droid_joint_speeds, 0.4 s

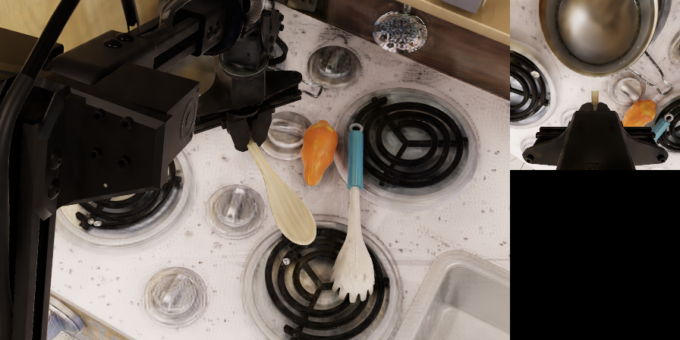R joints 11 30 2 0 57 -42, 368 66 47, -2 -2 -100, 79 -62 0, 7. Camera 15 -145 632, 47 27 -84, 50 -87 0

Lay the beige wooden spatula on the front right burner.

[0.00, -0.01, 0.02, 0.00, -0.01, 0.00, 1.00]
